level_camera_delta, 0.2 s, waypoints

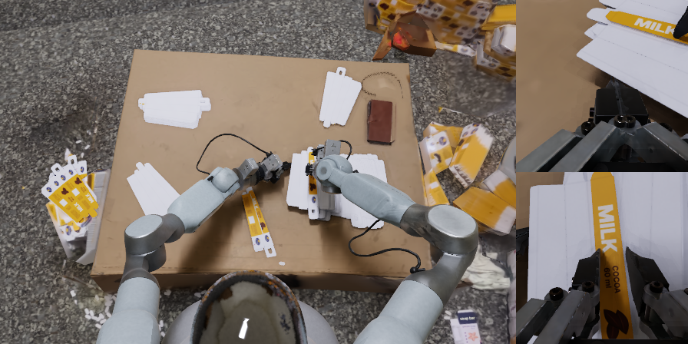R 210 1346 515, -5 93 37, 99 10 -11, 20. L 142 1374 548, 78 47 41, 46 0 -89, 0. Camera 1389, 1 94 35, 100 -1 0

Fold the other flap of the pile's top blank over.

R501504496499500500499 L503492501500500500500
